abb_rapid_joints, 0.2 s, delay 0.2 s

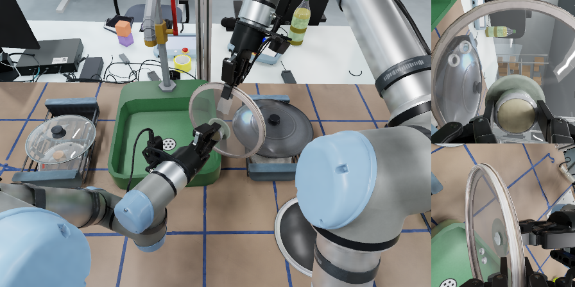R joints 98 -63 48 -50 -69 128, 524 -62 388, -45 31 -84, -69 47 55, 17. L joints -114 -108 -134 52 80 -88, 471 -31 295, 82 -55 -17, 14 -10 99, 46. Camera -11 -5 869, 62 -4 -79, -2 -100 3
T_ROB_R: MoveAbsJ [98.4,-63.0,48.0,-50.1,-68.6,128.2], vmax, fine, tool0;
T_ROB_R: g_MoveTo 17.1;
T_ROB_L: MoveAbsJ [-113.6,-107.6,-134.0,52.2,80.1,-88.4], vmax, fine, tool0;
T_ROB_L: g_MoveTo 46.3;

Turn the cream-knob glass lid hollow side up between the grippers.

T_ROB_R: MoveAbsJ [98.5,-63.0,48.0,-50.1,-68.6,128.3], vmax, fine, tool0;
T_ROB_R: g_MoveTo 0.0;
T_ROB_L: MoveAbsJ [-113.6,-107.6,-134.0,52.0,80.0,-88.5], vmax, fine, tool0;
T_ROB_L: g_MoveTo 75.3;
